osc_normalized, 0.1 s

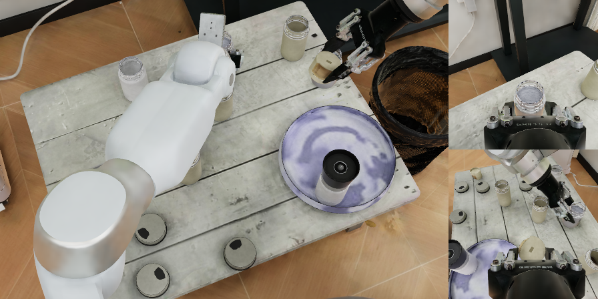R 572 -225 477, 16 57 -81, 97 -26 0, 46. L 759 -109 356, 60 -35 -71, -51 -86 -1, 54. Camera 123 156 1265, 42 -18 -89, -39 -92 0

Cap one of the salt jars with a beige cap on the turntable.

[0.000, 0.000, 0.000, 0.000, 0.000, 0.000, 0.98, -0.046, -0.006, 0.082, 0.002, -0.007, -0.018, 0.74]
